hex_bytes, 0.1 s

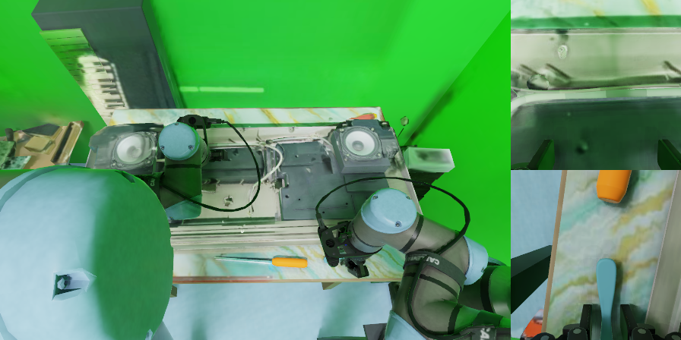R 232 728 176, 0 100 0, -19 0 98, 28. L -157 698 467, -1 88 47, 100 0 2, 88. Camera 745, 0 85 52, 100 0 0

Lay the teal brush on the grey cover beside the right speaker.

800800800800800800B85800800800800800800000
